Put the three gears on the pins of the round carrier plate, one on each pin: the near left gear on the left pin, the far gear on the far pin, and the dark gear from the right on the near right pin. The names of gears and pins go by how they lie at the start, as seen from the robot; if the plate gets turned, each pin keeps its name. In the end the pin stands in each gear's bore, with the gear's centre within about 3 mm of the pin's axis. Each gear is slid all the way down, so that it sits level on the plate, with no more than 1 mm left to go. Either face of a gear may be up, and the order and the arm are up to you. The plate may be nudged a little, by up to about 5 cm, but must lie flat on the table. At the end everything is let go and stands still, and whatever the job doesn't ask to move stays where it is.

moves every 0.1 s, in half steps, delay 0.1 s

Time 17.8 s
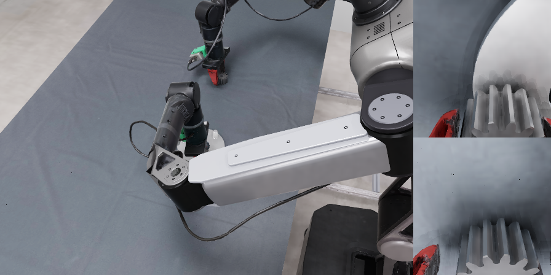C551 R510719494515599492543500590061 L495717410516599498514500599042

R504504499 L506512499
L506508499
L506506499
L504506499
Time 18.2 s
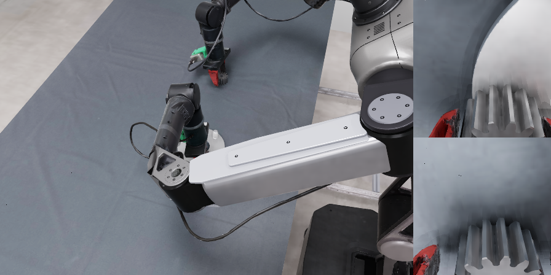C551 R511719494516598492543500590061 L495718411516599498514500599042

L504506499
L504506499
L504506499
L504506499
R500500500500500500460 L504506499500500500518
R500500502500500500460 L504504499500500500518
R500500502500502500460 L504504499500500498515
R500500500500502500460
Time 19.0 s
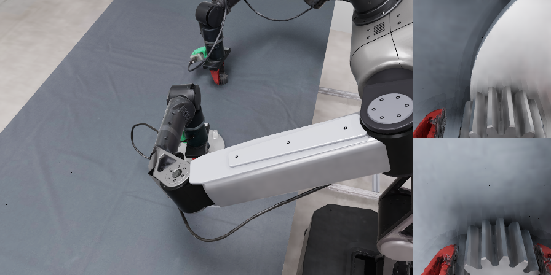C551 R511719494516598492543500590042 L496719411516599498514500599059

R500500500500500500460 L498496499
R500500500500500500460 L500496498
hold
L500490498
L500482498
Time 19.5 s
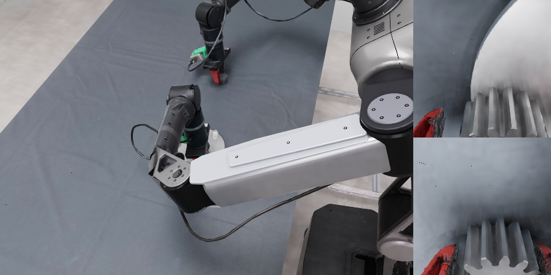C551 R511719494516598492544500590042 L496719410517599498514500599059

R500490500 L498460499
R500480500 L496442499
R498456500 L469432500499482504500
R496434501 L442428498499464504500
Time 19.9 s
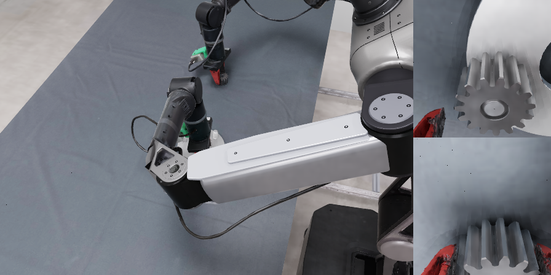C551 R511718493516598492544500590042 L498712411519598498512500599059

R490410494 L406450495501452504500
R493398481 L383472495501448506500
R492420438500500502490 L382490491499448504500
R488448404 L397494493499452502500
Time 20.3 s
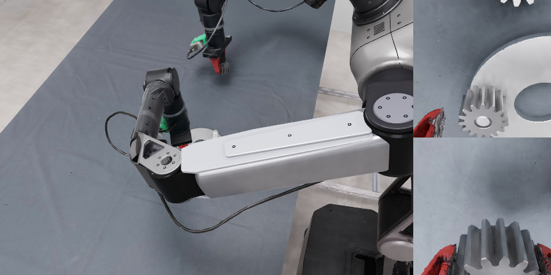C551 R511703490516598492546500589042 L482705412517598504482500598059

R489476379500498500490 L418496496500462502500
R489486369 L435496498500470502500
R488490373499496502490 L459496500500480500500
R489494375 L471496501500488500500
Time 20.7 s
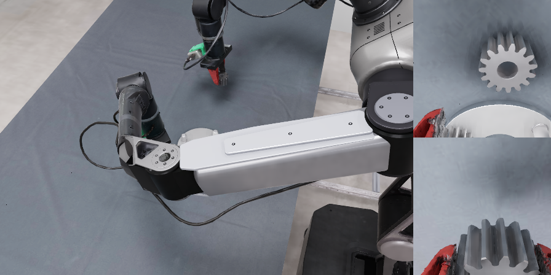C551 R509699466516598491549500587042 L467705410515599507457500590059

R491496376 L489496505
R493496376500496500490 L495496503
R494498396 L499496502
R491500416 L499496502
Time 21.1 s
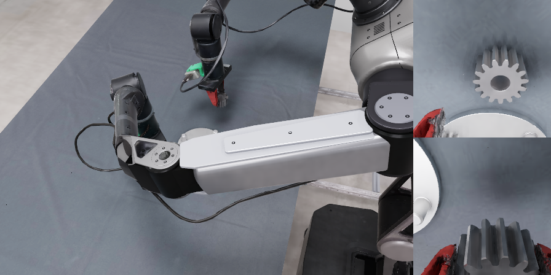C551 R508699444516598491548501588042 L466705410515599508455500589059

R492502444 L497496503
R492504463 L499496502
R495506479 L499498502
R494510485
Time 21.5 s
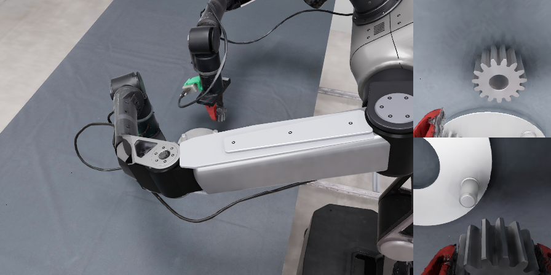C551 R506700436516598491547501588042 L465704410515599508455500589059

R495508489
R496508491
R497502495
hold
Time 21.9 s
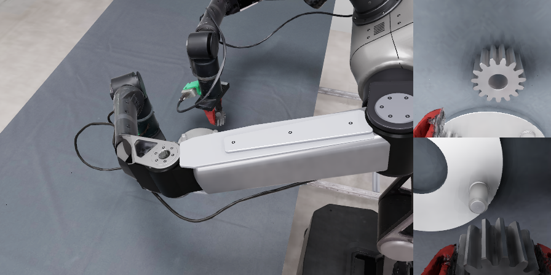C551 R506702434516598491547501588042 L465704410515599508455500589059

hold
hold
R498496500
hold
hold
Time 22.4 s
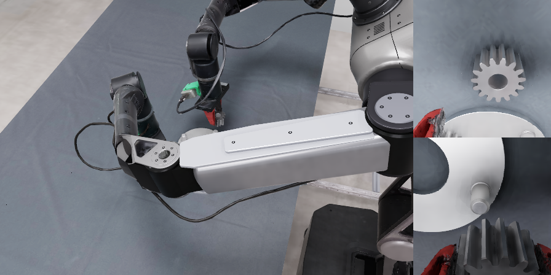C551 R506702434516598491547500588042 L465704410515599508455500589059

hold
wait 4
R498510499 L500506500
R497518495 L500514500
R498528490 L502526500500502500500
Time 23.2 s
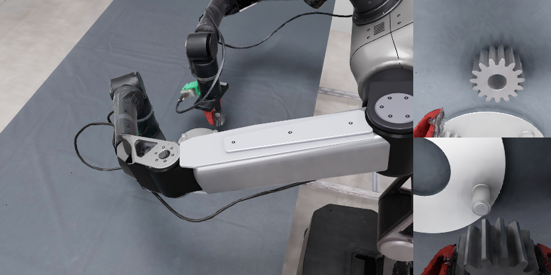C551 R504702434515599492547500588042 L465704410515599508455499589059

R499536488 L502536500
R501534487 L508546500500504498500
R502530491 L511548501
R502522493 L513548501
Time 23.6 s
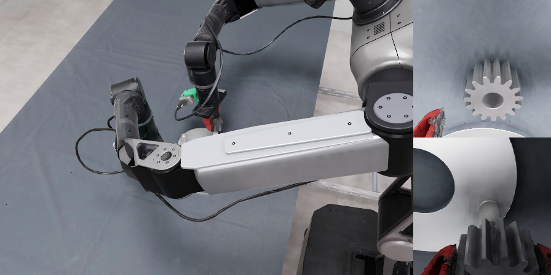C551 R504708432516598492547500588042 L464710411514599508456499590059

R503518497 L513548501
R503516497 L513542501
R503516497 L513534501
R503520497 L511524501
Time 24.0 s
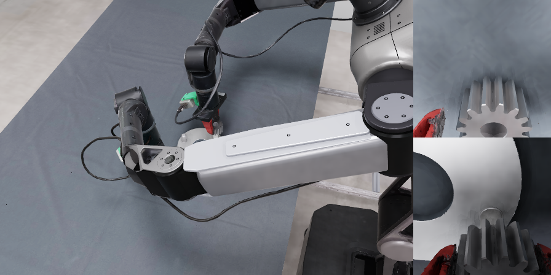C551 R504710432516598492547500588042 L465716411515599508456499590059

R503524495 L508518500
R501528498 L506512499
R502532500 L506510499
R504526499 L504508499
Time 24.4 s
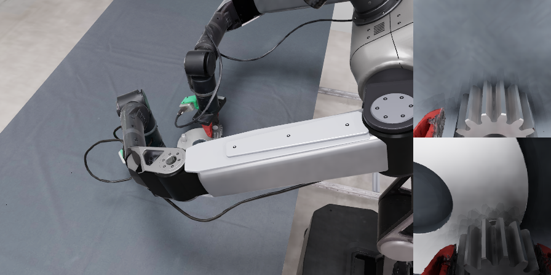C551 R504714432515598492547500588042 L466718411515599508456499590059

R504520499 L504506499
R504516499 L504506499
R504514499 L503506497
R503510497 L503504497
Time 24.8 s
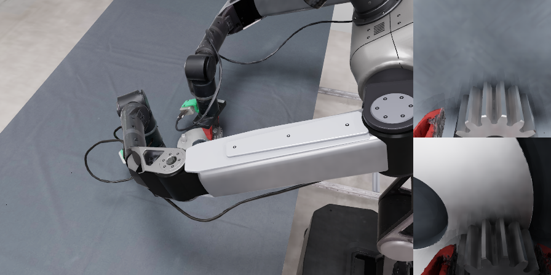C551 R504717432515598492547500588042 L466719411515599508456499590059

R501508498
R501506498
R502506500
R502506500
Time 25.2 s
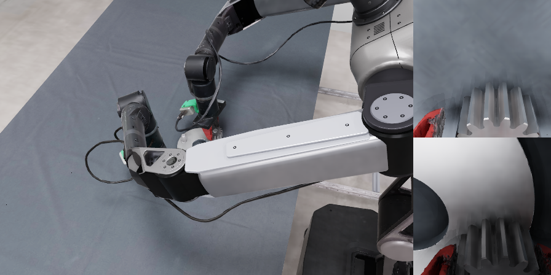C551 R504717432516598492547500588042 L466719411515599508456500590059

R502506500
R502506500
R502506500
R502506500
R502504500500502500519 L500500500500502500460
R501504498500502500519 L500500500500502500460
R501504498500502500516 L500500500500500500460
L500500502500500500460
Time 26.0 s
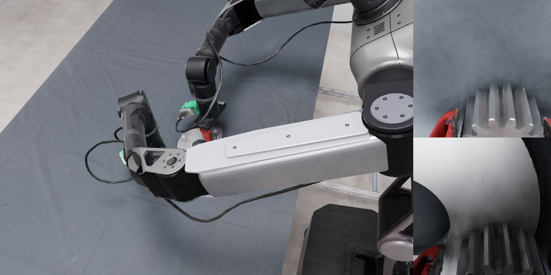C551 R504718432515599491547500588059 L466719411515599508457500590042

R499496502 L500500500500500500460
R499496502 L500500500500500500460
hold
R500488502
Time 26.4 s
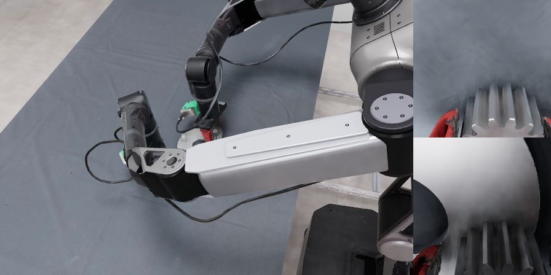C551 R504718432515598491548500588059 L466719411515599508457500590042

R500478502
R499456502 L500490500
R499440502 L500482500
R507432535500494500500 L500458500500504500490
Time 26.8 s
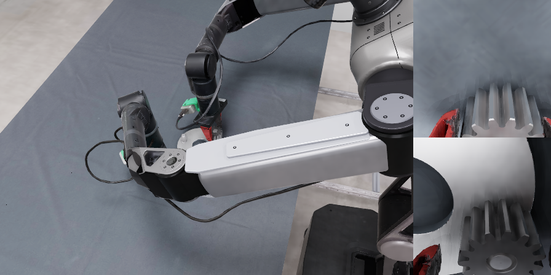C551 R505712431516598491548500588059 L467719411515599508457499590042

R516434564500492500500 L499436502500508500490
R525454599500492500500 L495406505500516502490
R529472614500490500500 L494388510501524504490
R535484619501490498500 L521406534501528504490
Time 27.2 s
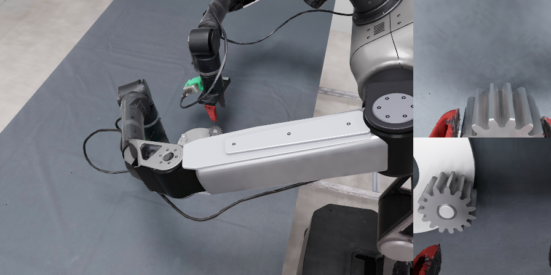C551 R509702445517598491541501591059 L470707412518598505467501594042

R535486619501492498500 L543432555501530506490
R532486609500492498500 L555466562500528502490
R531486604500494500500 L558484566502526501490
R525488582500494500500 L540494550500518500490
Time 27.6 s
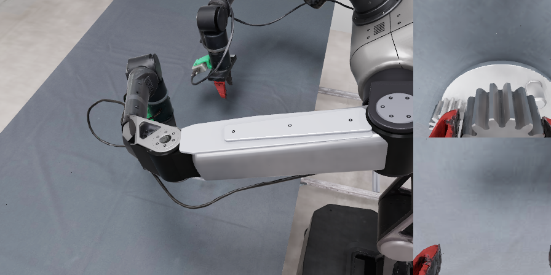C551 R515700463519598492535501594059 L476700419517599504480500598042

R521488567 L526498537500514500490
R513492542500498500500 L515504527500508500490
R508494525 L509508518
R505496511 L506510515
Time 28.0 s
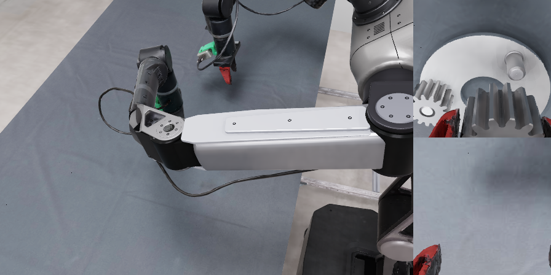C551 R518699475520598492533501594059 L481700425517598503488499599042

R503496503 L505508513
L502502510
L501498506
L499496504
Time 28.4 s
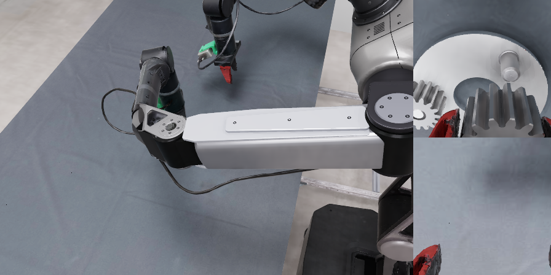C551 R519698475520598492533501594059 L482702427517598502488500599042

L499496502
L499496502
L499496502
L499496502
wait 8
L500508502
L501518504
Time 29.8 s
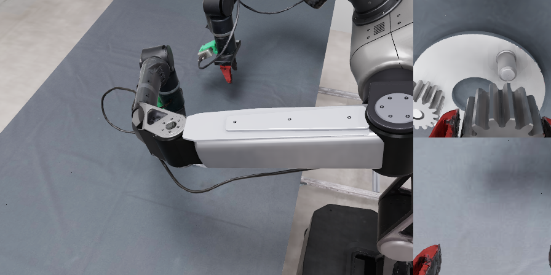C551 R519698475520598492532501595059 L481702427517599502488500599042

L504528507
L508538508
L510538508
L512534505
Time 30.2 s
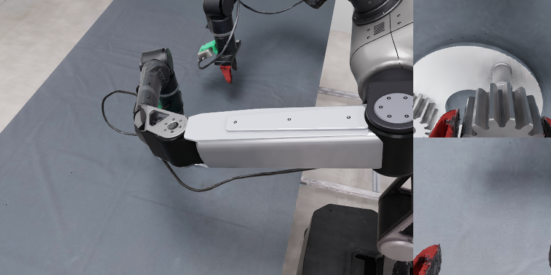C551 R519698475520598492532501595059 L480706428516599502488500599042

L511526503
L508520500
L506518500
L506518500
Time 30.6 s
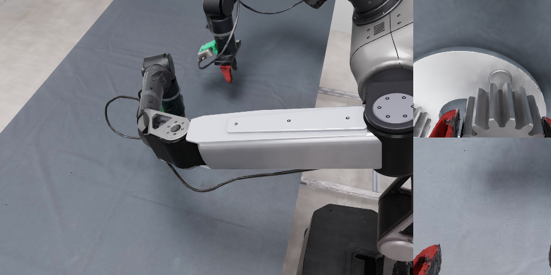C551 R519698475520598492532501595059 L481709429516599502488500599042

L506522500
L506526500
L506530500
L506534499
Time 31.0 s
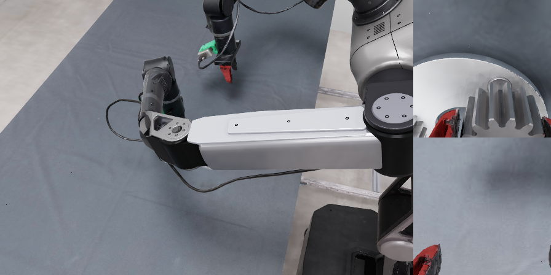C551 R519698475520598492532501595059 L481713429517599502489500599042

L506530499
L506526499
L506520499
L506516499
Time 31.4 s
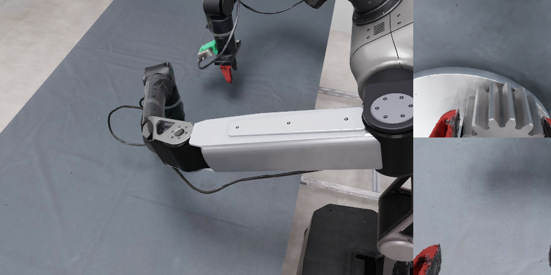C551 R519698475520598492532501595059 L481716429516599502488500599042

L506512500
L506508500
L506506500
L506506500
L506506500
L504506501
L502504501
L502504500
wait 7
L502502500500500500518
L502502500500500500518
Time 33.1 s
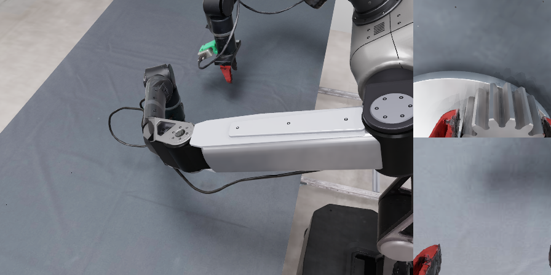C551 R519698475520598492532501595059 L481717429516599502488500599043

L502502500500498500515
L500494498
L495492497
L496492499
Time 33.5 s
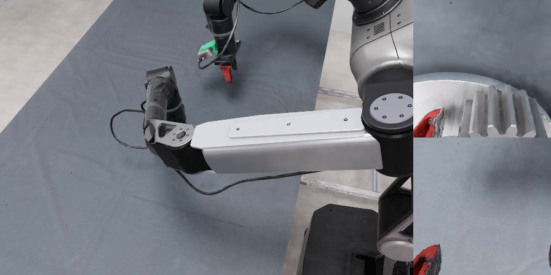C551 R519698475520598492532501595059 L482719429517599503488499599059

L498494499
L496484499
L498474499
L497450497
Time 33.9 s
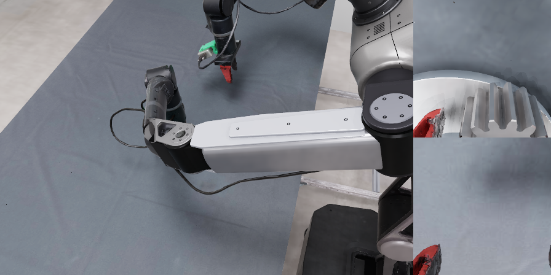C551 R519698475520598492532501595059 L482717429517599502488500599059

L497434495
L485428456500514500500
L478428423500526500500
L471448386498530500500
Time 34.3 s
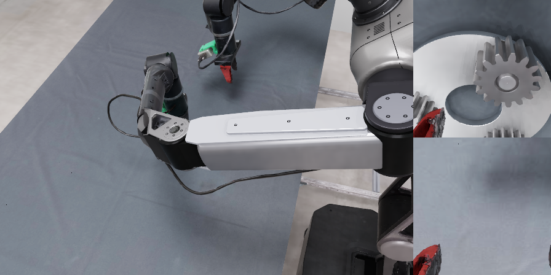C551 R519698475520598492532501595059 L484705424519598501499499600059

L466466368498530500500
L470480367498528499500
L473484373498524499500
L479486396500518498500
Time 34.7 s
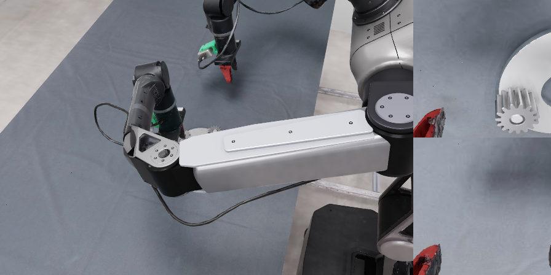C551 R519698475520598492532501595059 L480700405518598496521500598059

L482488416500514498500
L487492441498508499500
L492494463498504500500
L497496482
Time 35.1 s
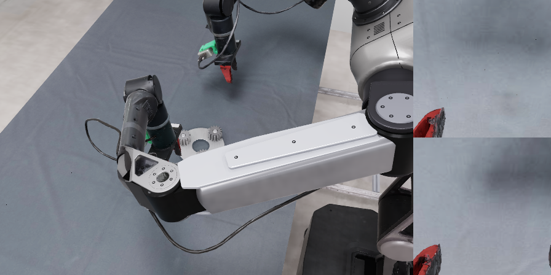C551 R519698475520598492532501595059 L478698392519598494531500595059

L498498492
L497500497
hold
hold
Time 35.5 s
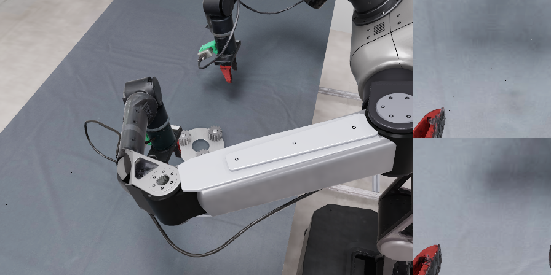C551 R519698475520598492532501595059 L478698391519598494531500595059

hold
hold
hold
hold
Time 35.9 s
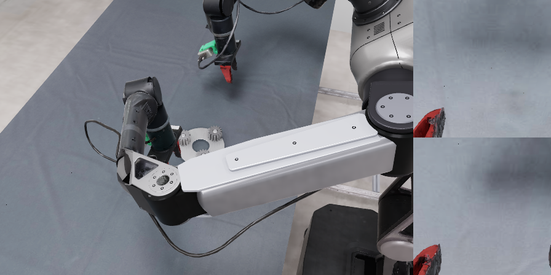C551 R519698475520598492532501595059 L478698391519598494531500595059

hold
hold
hold
hold
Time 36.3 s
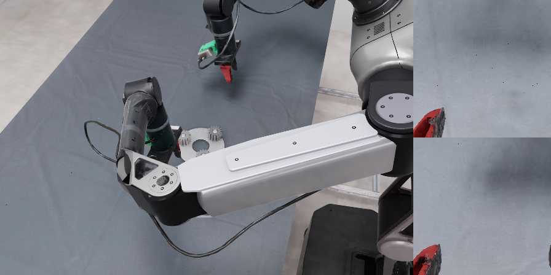C551 R519698475520598492532501595059 L477698391519598494531500595059

hold
hold
hold
hold
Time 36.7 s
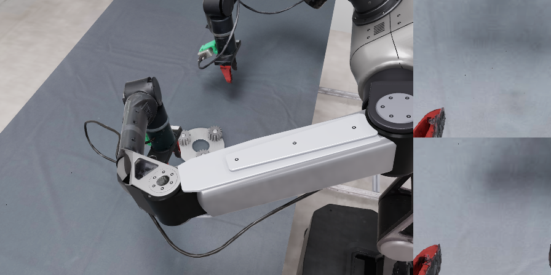C551 R519698475520598492532501595059 L477698391519598494531500595059

done
